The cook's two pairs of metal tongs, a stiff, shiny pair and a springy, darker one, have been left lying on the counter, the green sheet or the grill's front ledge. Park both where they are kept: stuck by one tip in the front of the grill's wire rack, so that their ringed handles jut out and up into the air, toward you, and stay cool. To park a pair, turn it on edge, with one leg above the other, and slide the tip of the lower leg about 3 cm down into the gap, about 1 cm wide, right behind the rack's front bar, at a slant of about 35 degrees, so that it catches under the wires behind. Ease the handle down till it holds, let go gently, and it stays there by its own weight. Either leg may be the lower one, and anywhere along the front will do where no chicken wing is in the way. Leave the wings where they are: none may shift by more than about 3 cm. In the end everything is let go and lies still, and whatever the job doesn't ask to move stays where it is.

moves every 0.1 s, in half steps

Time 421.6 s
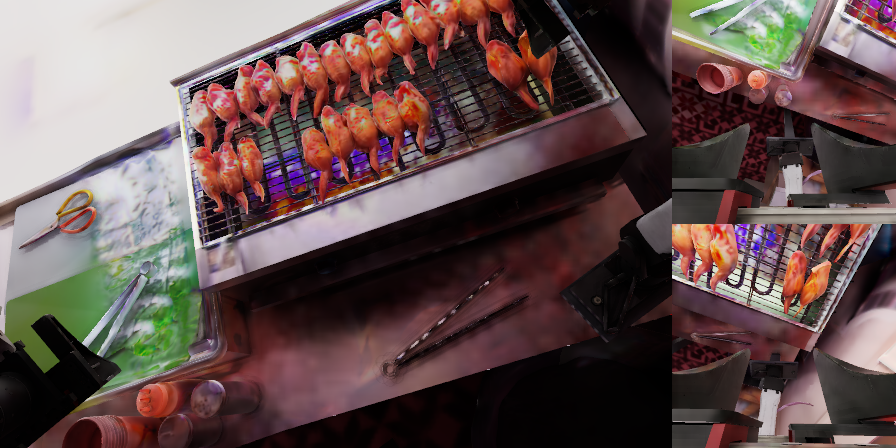C564 R539622359475591533582502557087 L382619252473588539582499557087

R485514483499492496500
R470528465496484493500
R459540449497478490500
R460538443501476489500
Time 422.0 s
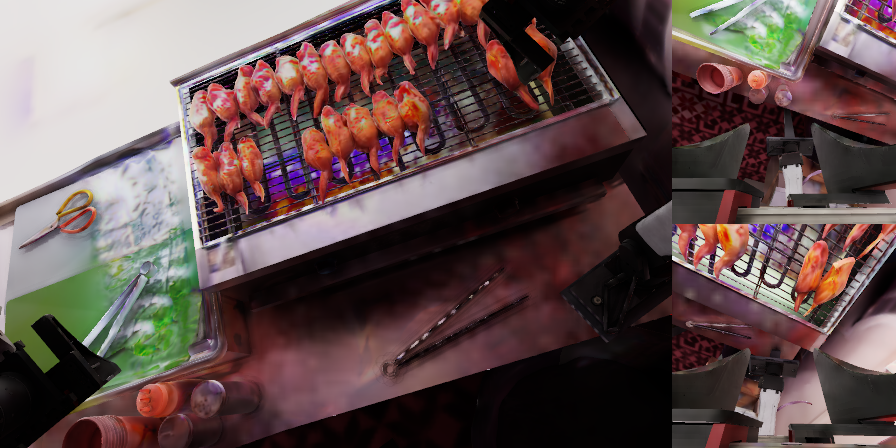C564 R533629353476593526575501566087 L382619252473588539582499557087

R463534440501478489500
R478520458502488493500
R479524462503488495500
R476532457504486493500
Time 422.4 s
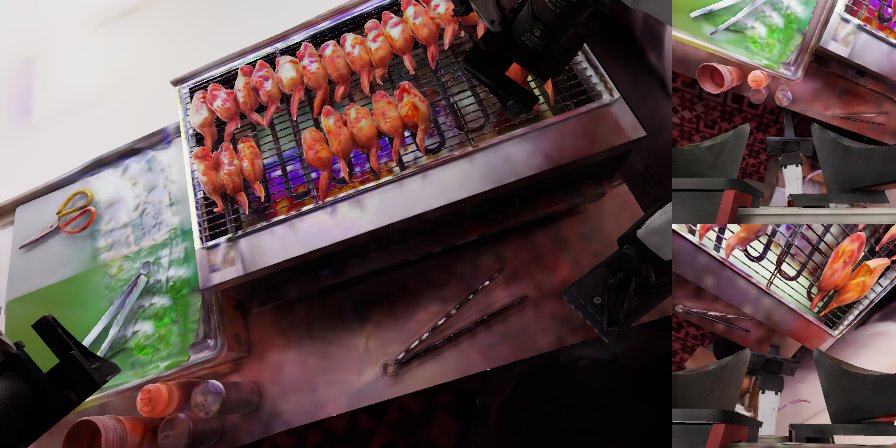C564 R528635345478595522566498575087 L382619252473588539582499557087

R468542442502480491500
R478530458502488493500
R481530462502488493500
R476536459505486495500
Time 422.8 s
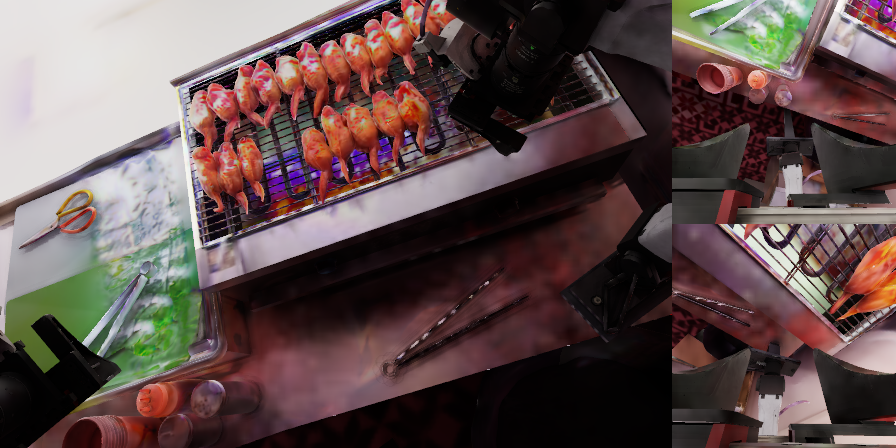C564 R523642337481597518556496582087 L382619252473588539582499557087

R469546446502480493500
R479532460503488495500
R479530462503488495493
R475536459502486493493
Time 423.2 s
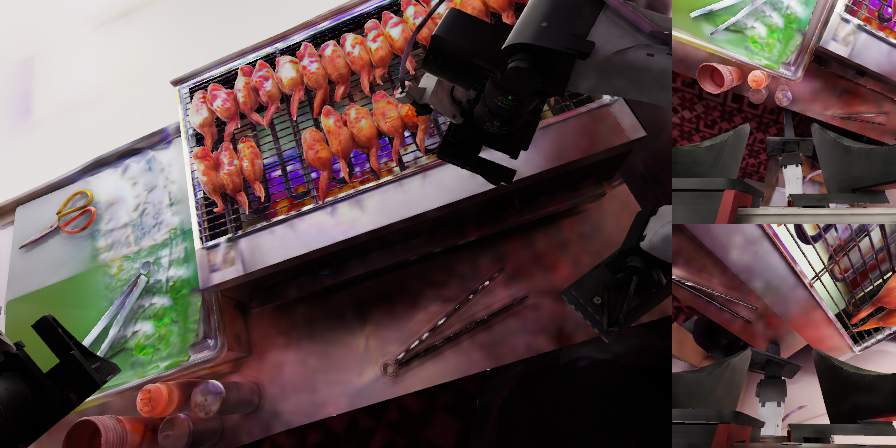C564 R518650329483597515546494589083 L382619252473588539582499557087

R471548446500482492495
R479536462500488494500
R477540463500488492494
R472546458500486492494
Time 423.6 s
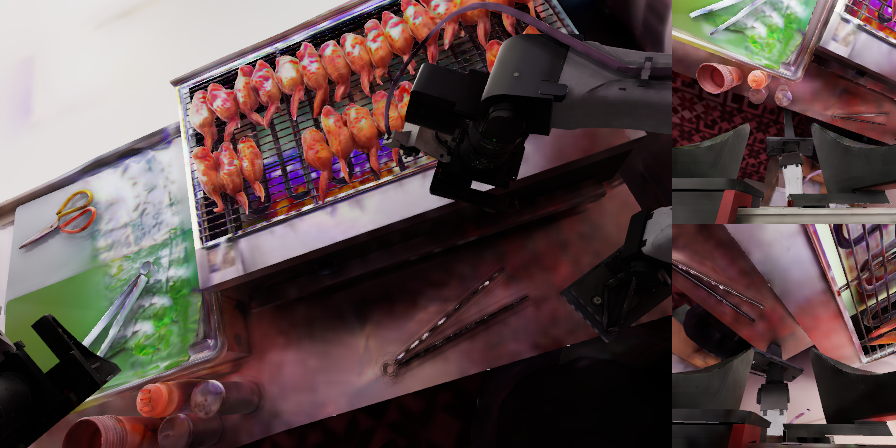C564 R514656321485598512535494593077 L382619252473588539582499557087

R466556445499482488500
R478544458499488490500
R476542459499488490494
R473544455500486492494
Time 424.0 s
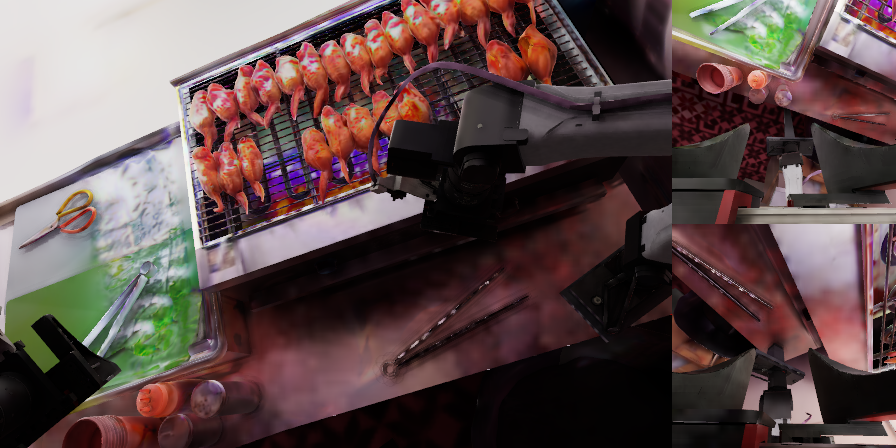C564 R509664313489599509524494597071 L382619252473588539582499557087

R468554444499480490500
R480542458499486490500
R480540456499486490494
R472542452500484492494
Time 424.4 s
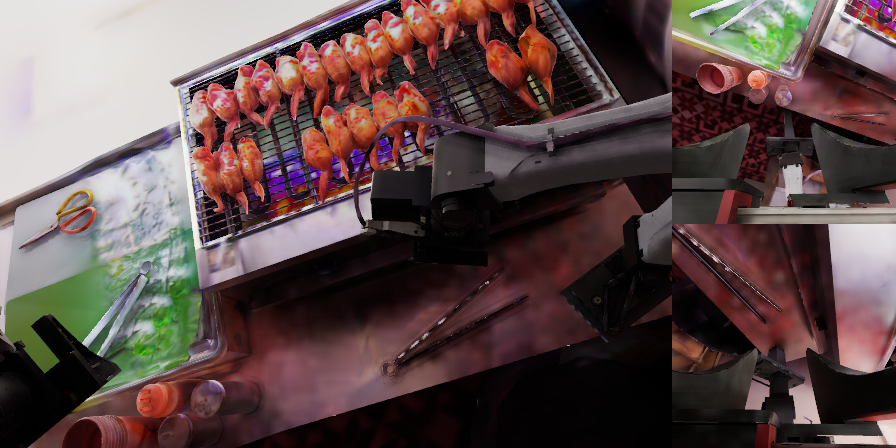C564 R505671305494600507513494599066 L382619252473588539582499557087

R467550439499480490500
R477538454500486492500
R475536453498486492494
R468536449498482494494
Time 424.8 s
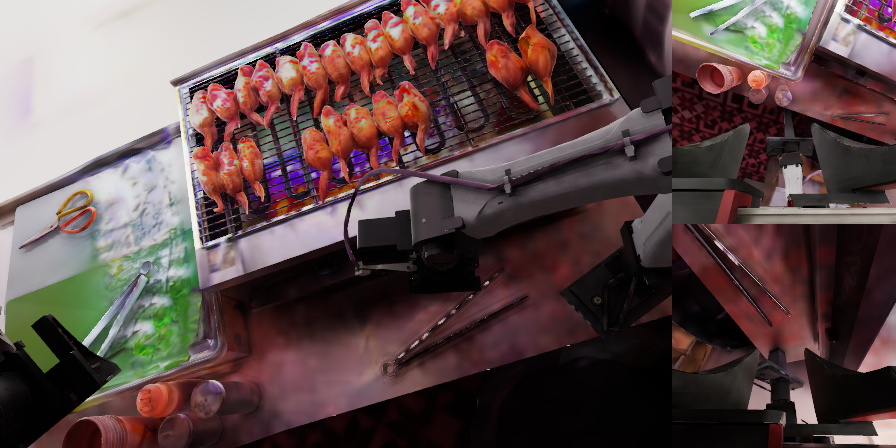C564 R502679297500600506501494600060 L382619252473588539582499557087

R460546434496478493500
R461530448498484499500
R457526449496482501494
R454528444496480499494
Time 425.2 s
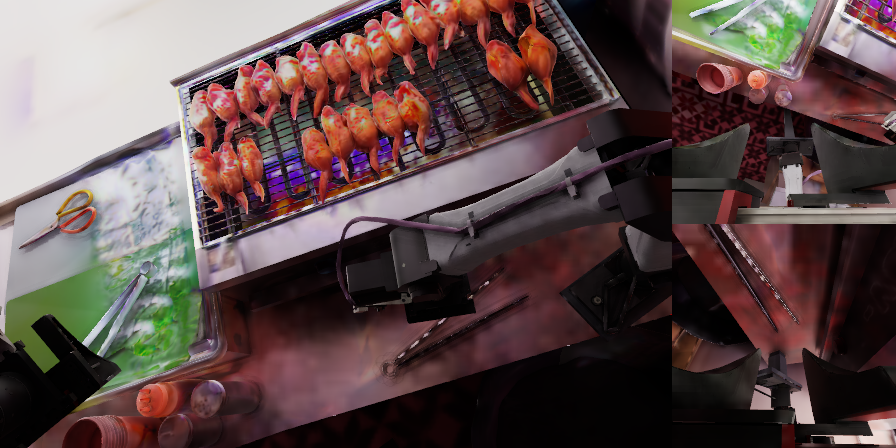C564 R498686290505600507490494599055 L382619252473588539582499557087

R450540431495474497500
R462532444495480497500
R463532446493478498495
R456534444494478500495
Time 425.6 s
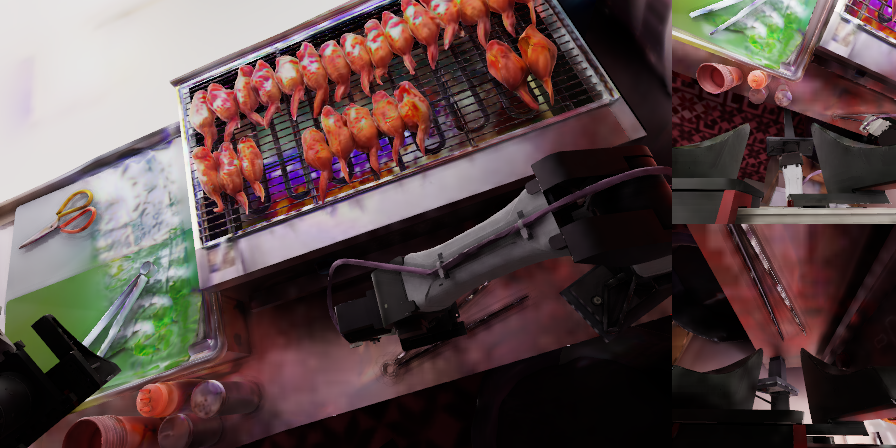C564 R494693282509599507479495598050 L382619252473588539582499557087

R455540440493474498500
R464536443493476498500
R469530454494480500500
R469524463494484502500
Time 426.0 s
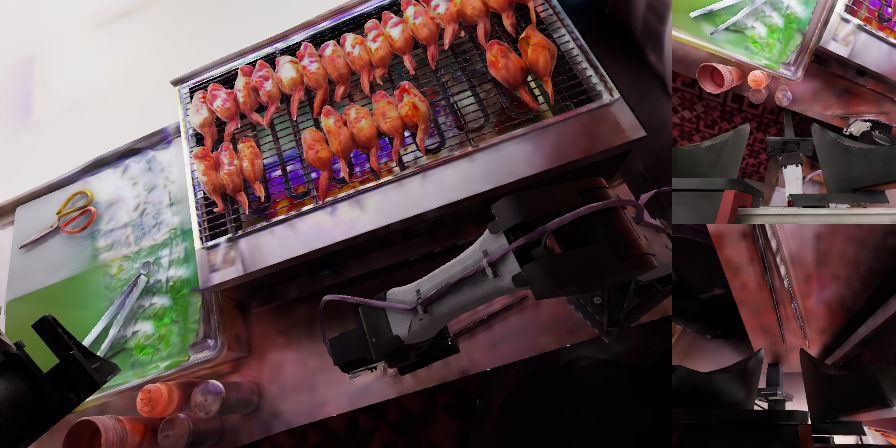C564 R490700275512599507468497595049 L382619252473588539582499557087

R473522468494486502500
R476520471494488502500
R478516473494490502500
R478514473495490503500
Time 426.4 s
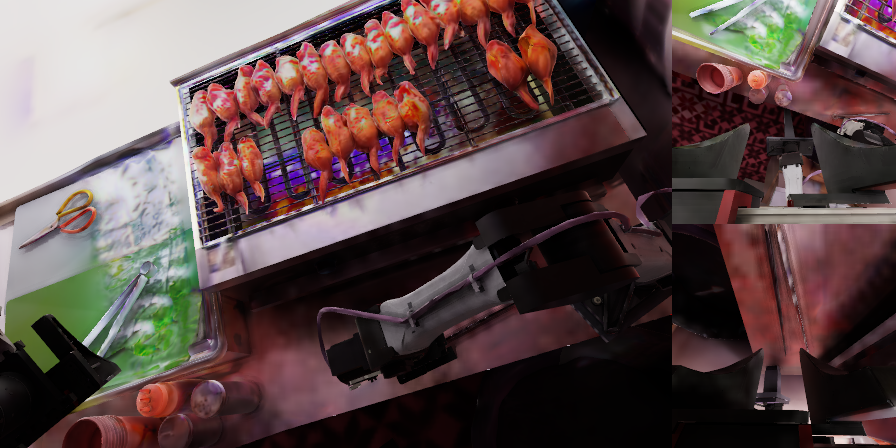C564 R489703273513599507464499593049 L382619252473588539582499557087

R478514473495492503500
R479514475495492503500
R479514475495492503500
R482508478497494503500
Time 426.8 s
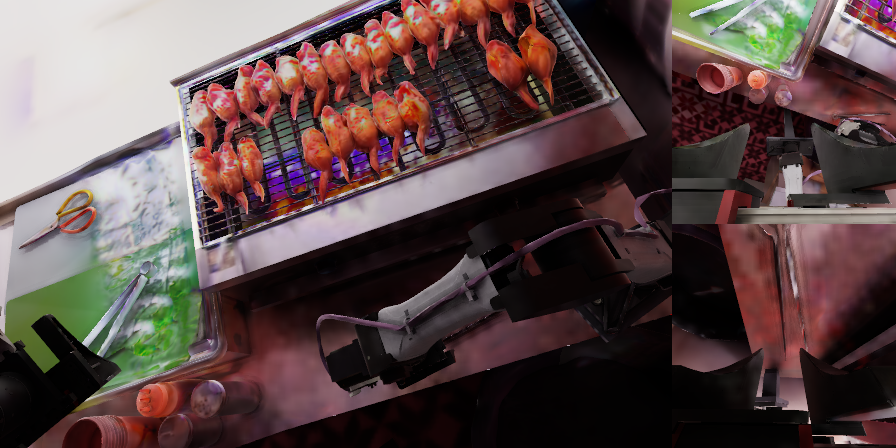C564 R488706271513599506461499592049 L382619252473588539582499557087

R482504480497494503500
R483500484497496503500
R486500485497496503500
R486500485
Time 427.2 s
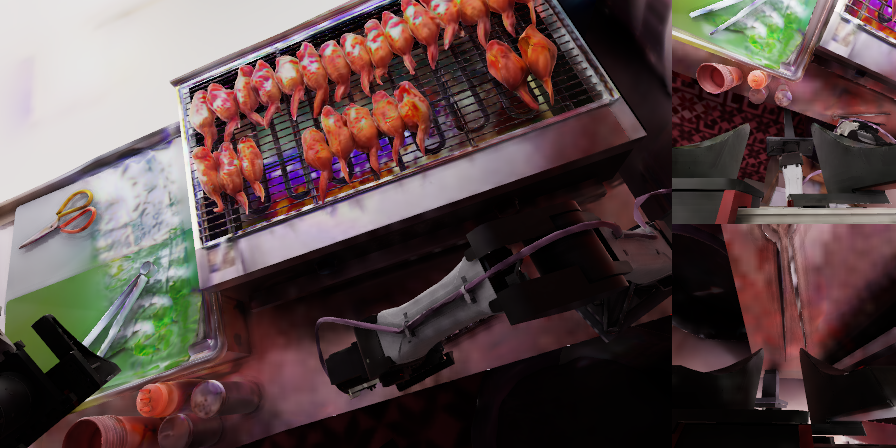C564 R487706271512599506460499592049 L382619252473588539582499557087

R488500487
R491500488
R496502493
R497502495
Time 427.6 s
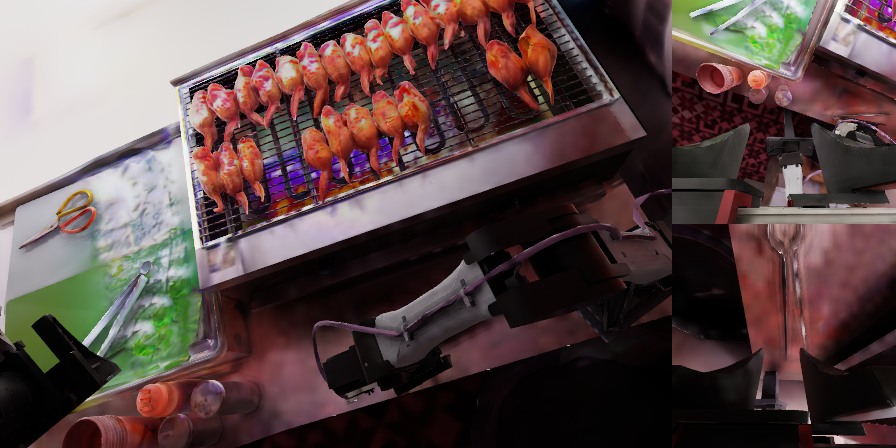C564 R486706269511599505459500591049 L382619252473588539582499557087

hold
hold
hold
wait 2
R513504509500500500482
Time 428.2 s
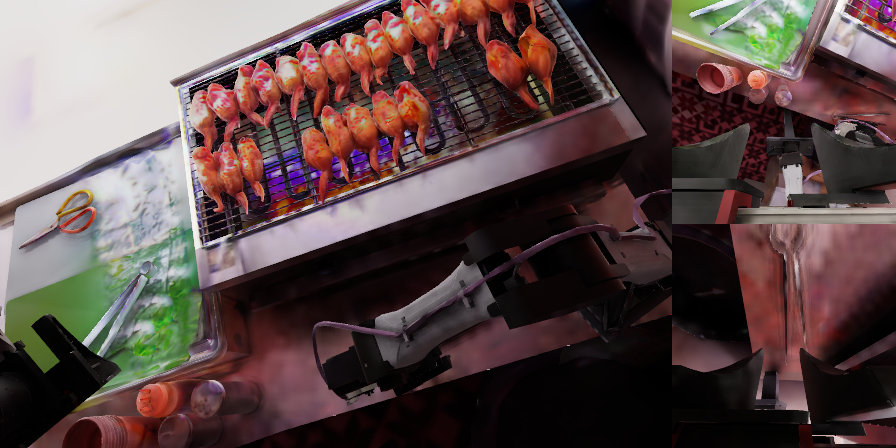C564 R485706269511599505459500591045 L382619252473588539582499557087

R525510516500500500482
R544514525501500498481
R554512533501500496491
R546506533500500500495
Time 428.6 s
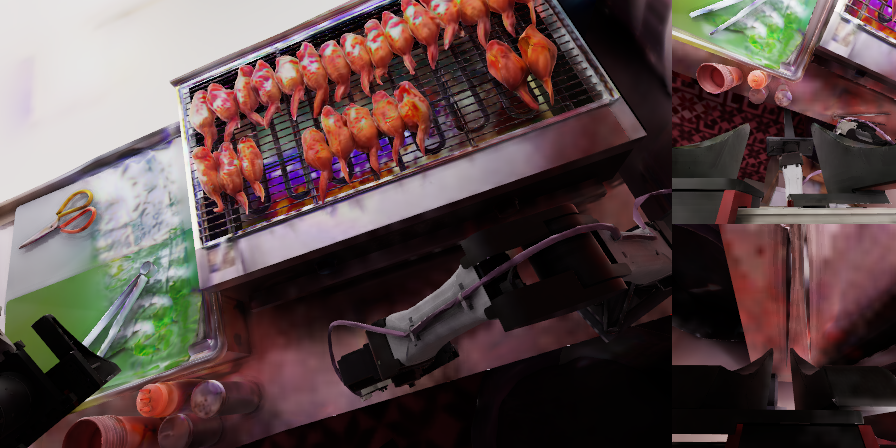C564 R491712271513599506458500591023 L382619252473588539582499557087

R537502529
R525508524
R516514521
R509506518
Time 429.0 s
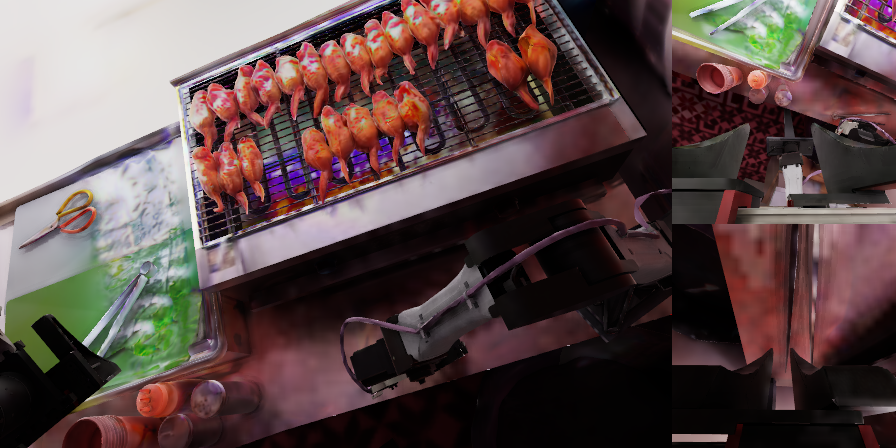C564 R493715272511599505456500590023 L382619252473588539582499557087

R513510519
R516516521
R518518520501504496500
R520516520502504493500
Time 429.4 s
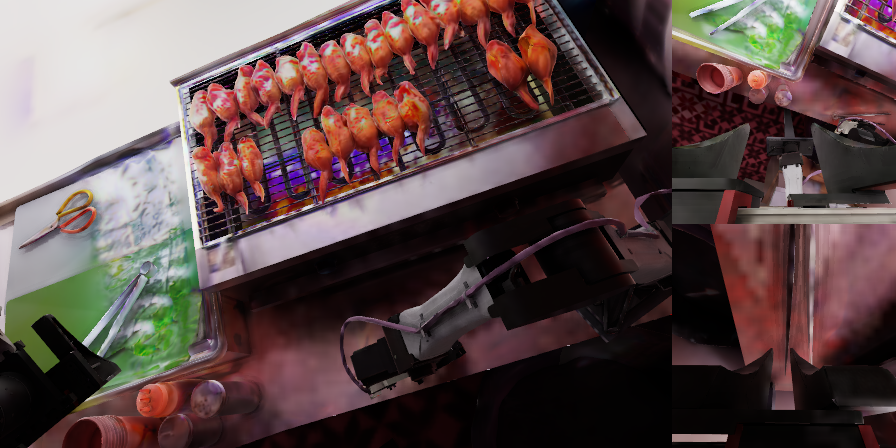C564 R492716272508600504456500590023 L382619252473588539582499557087

R522520521502504493500
R522524521502504493500
R522524521502504493500
R524524520504504493500
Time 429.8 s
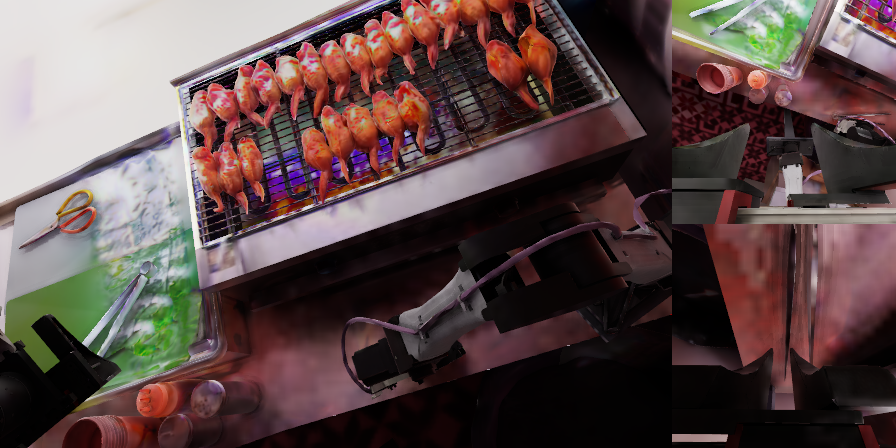C564 R492719272508600504456500590023 L382619252473588539582499557087

R524518520502504493478
R524512520502504493478
R524508520502504493492
R522508521504504493500
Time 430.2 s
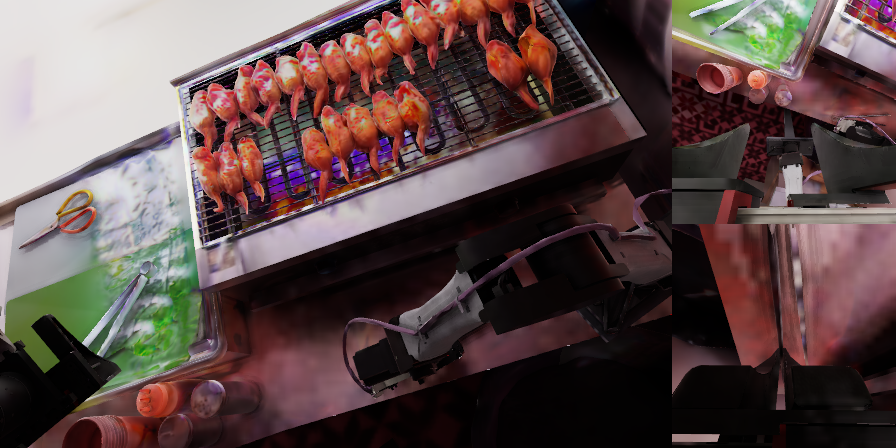C564 R492720272508600504456500590004 L382619252473588539582499557087

R522508521504506493500
R522508521504506493500
R522508519502504493497
R521508517502504493497
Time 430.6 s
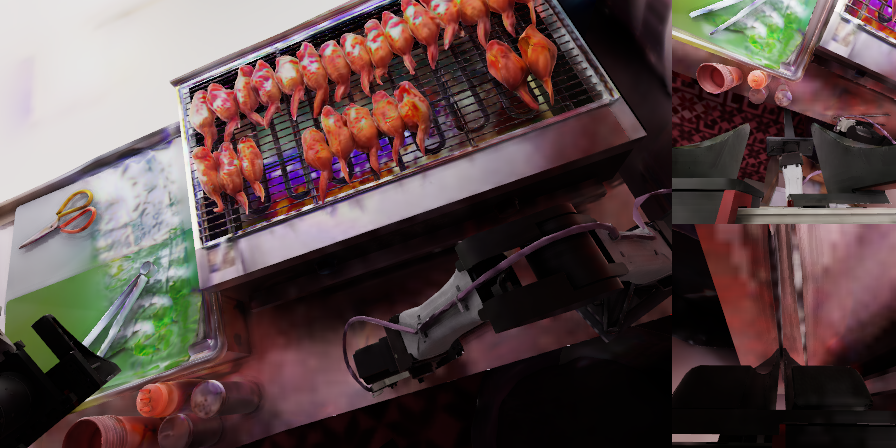C564 R492720272509600504456500590004 L382619252473588539582499557087

R523508517502504493497
R523508515502504493497
R521508515502504493497
R523508515502504493497
R521508515502504493497
R521508515502504493497
R521508515502502493497
R521508515502504493497
R521508515502504493497
R523508515502504493497
R521508515502504493497
R521484515502504493497
R521462515502502493497
R506428513505502503497
R481396505505498517497
R444372499504494538497
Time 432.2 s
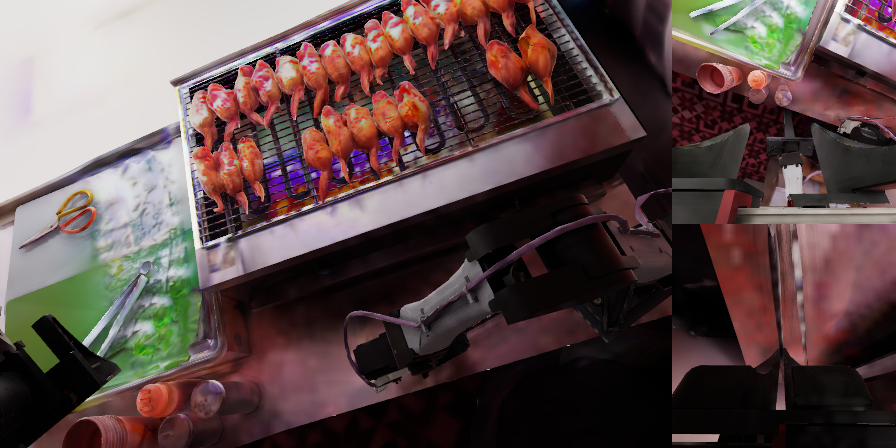C564 R495712274511599505457500590004 L382619252473588539582499557087

R422362496508490552497
R417364500511488555497
R419368499513486555497
R415366500511484557497
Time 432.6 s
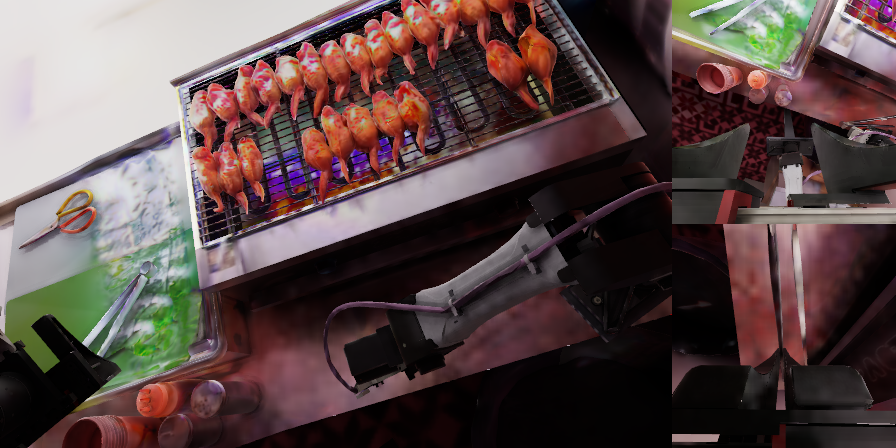C564 R485696274489599508454487588004 L382619252473588539582499557087

R418360503512484559497
R412354505512484561497
R413350507513484563497
R413348509513484563497
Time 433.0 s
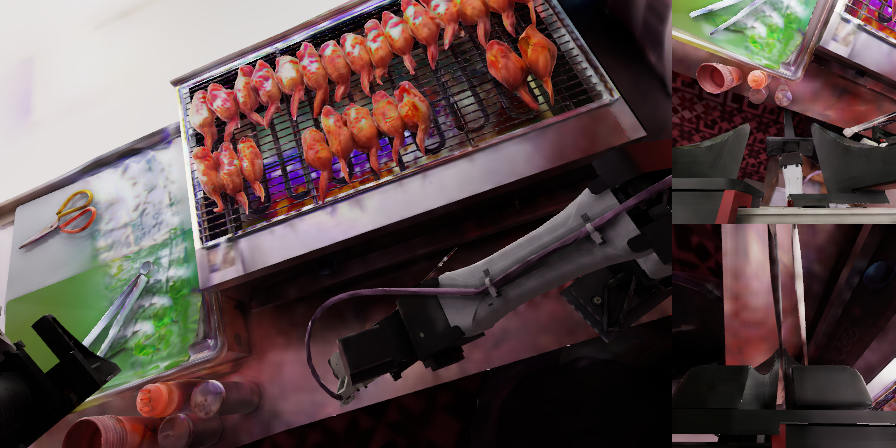C564 R474680275463592510453472584004 L382619252473588539582499557087

R419346514512484561497
R418346518512484559497
R416344525512484561497
R411348532510484561497
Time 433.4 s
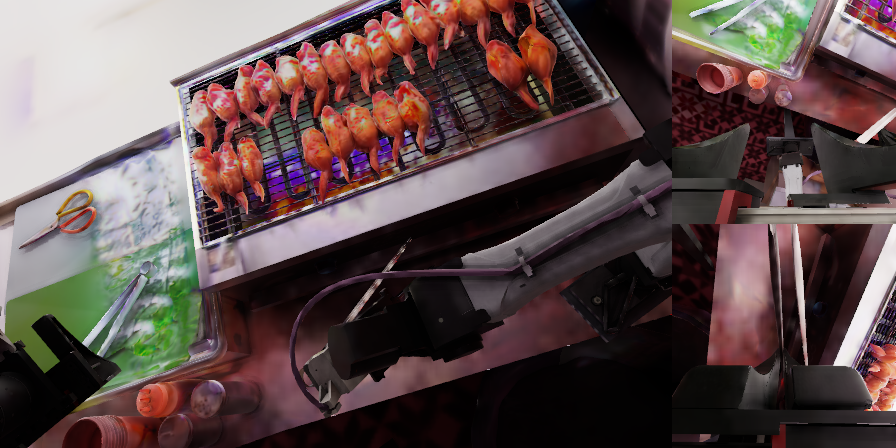C564 R461664275439579507454457578004 L382619252473588539582499557087

R409350545510488559497
R409362554509488558497
R406370550507484556497
R413384546505482550497
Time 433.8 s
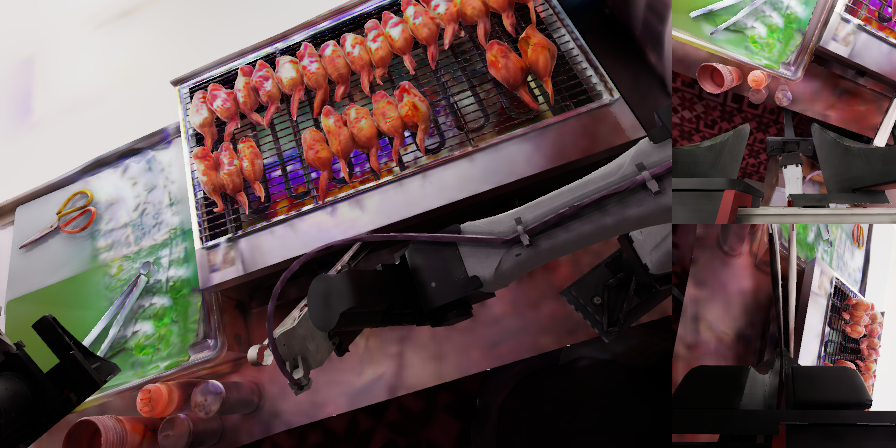C564 R446650283419558504464444575004 L382619252473588539582499557087

R423404544506482544497
R433418543510486539497
R436436561516492537497
R439448574520496534497
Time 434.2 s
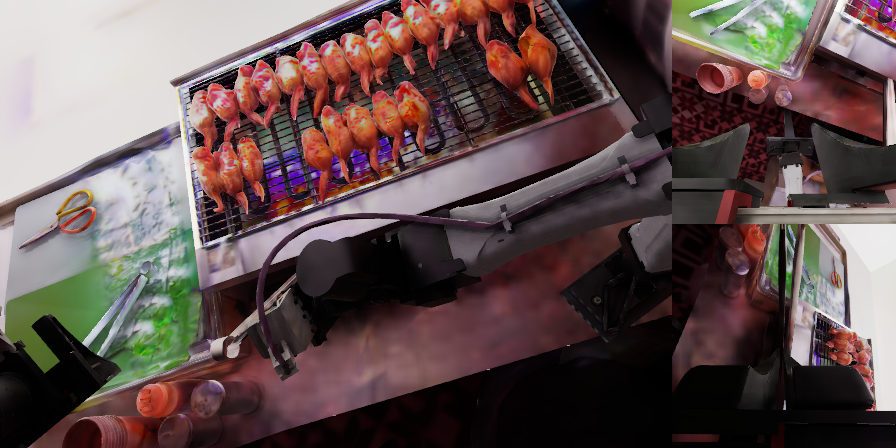C564 R435642281409541489466444576005 L382619252473588539582499557087

R447454587523502531497
R458462598526508526497
R471466601530516519497
R478470610532522518497
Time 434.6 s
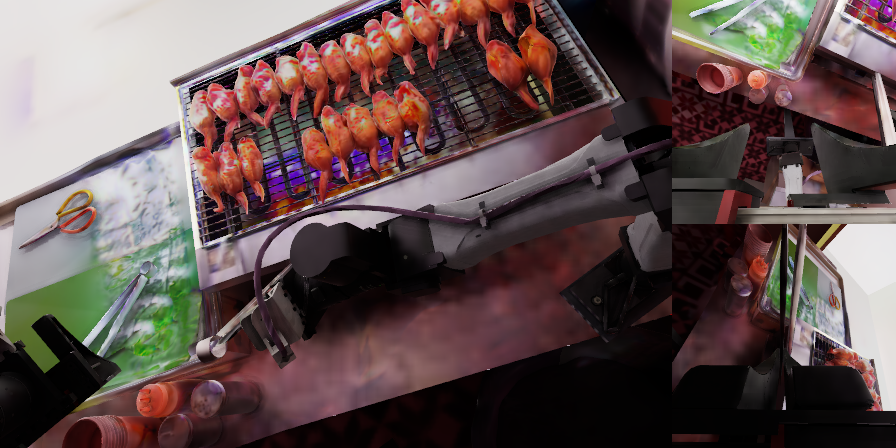C564 R429641280408532478463445575005 L382619252473588539582499557087

R475470616533526522497
R475474621533526522497
R478476626532530520497
R480476632534532520497
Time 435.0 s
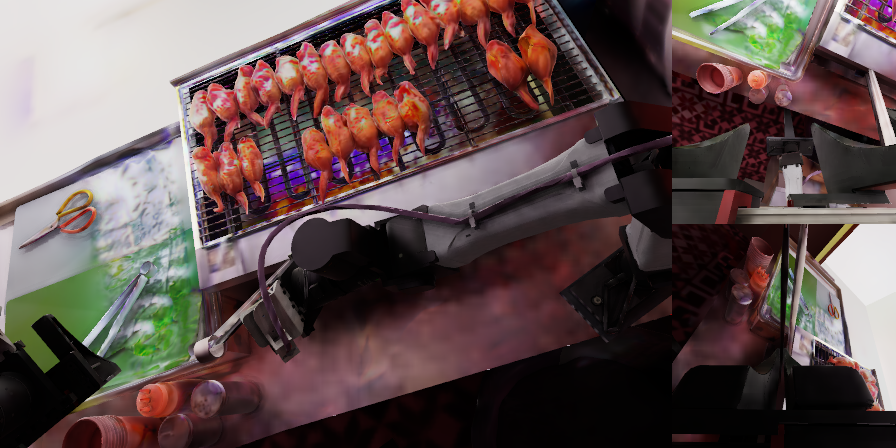C564 R427641279407526472462445574005 L382619252473588539582499557087

R479478636534536520497
R478478641534538520497
R480478642536540517497
R485476643535542515497
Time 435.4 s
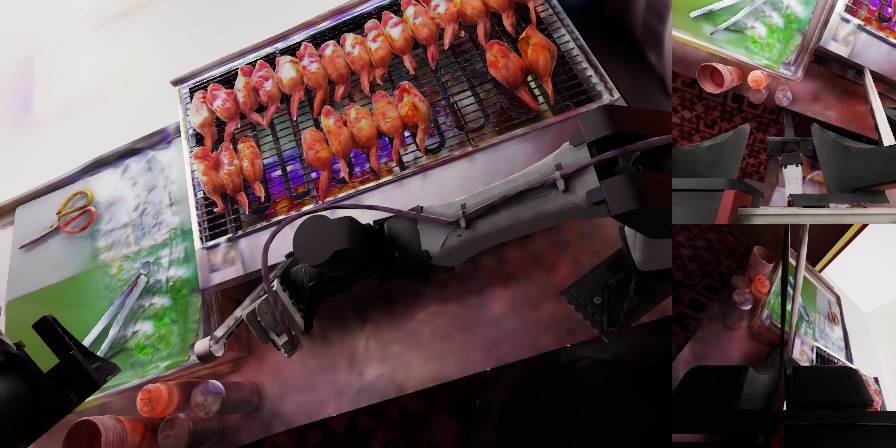C564 R425641279408522469462444574005 L382619252473588539582499557087

R487474644537544513497
R489474644537546513497
R489472644537546513497
R489474644537546513497
R489474642537546513497
R489474642537546513497
R489472642537548513497
R489472642537548513497
R489472642537548513497
R489472642537548513497
R489472642537548513497
R489474642537548513497
R500500500500500500497
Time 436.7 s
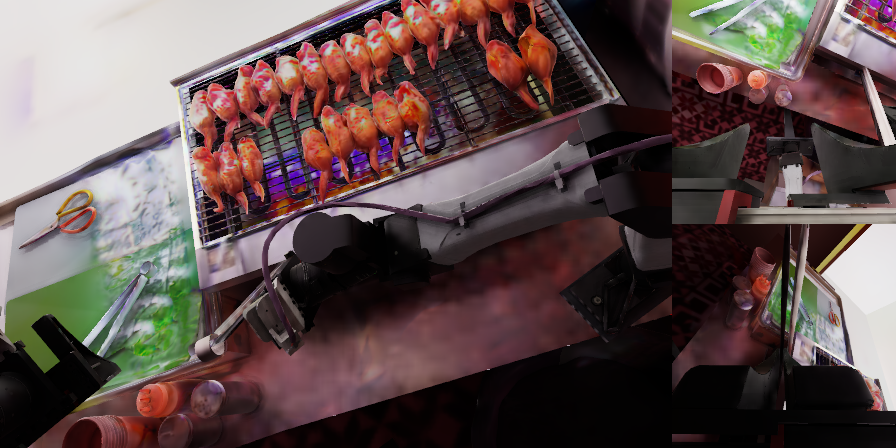C564 R425641279408522468461445573005 L382619252473588539582499557087

hold
R498498509
R497492513502506501497
R498490515503506503497
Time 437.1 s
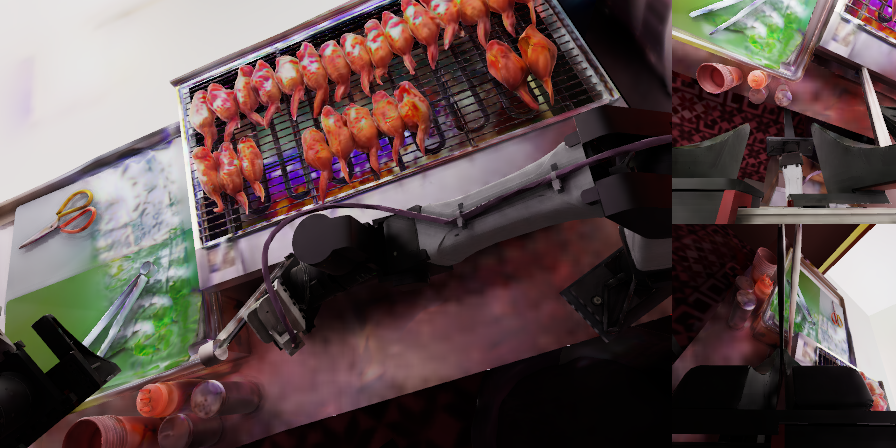C564 R425642278409522466459445573005 L382619252473588539582499557087

R498490515503506503497
R500474508503506503497
R501458502503506503497
R501438498503506503497
R500406492503504510497
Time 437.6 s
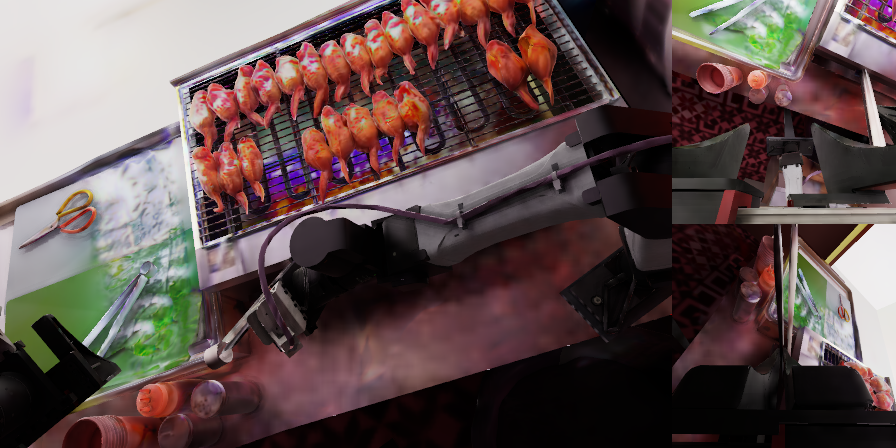C564 R426646278410529467456448573004 L382619252473588539582499557087

R493382506505508519497
R493372521509512525497
R503384543514520527497
R511398565518526528497
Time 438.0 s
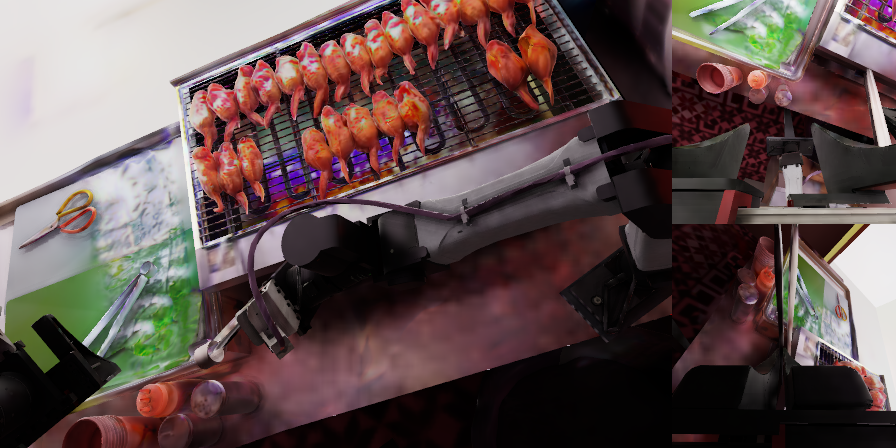C564 R426641278409529469458447574004 L382619252473588539582499557087

R506414583522530529497
R499434596526534526497
R499462579519528518497
R504478536511514510497
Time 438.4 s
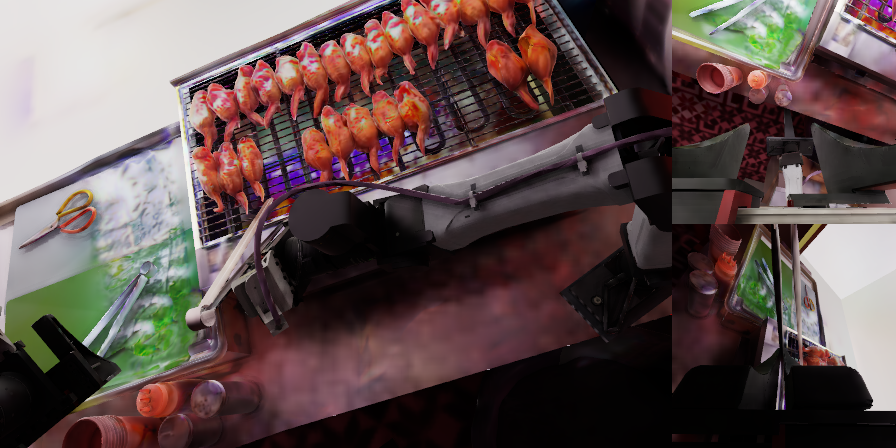C564 R425634293403522488476434572004 L382619252473588539582499557087

R502484516508506506497
R499488513504504507497
R497492513504502507497
R497500511502502506497
